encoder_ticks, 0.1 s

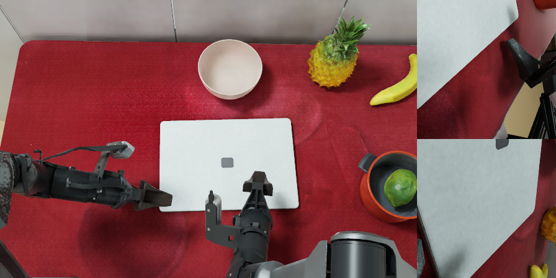R joints 83 115 -38 -74 58 59, 213 -87 70, 78 -15 -61, 61 0 79, 100. L joints 4 110 -27 -80 62 92, 204 118 95, -2 -86 -52, -26 -50 83, 100. Camera -10 11 961, 37 0 -93, 1 -100 0
2995,3358,1610,1211,2706,2723,100,2096,3299,1739,1133,2748,3089,100

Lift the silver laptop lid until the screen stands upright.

3029,3381,1612,1142,2706,2788,100,2096,3299,1739,1133,2748,3089,100
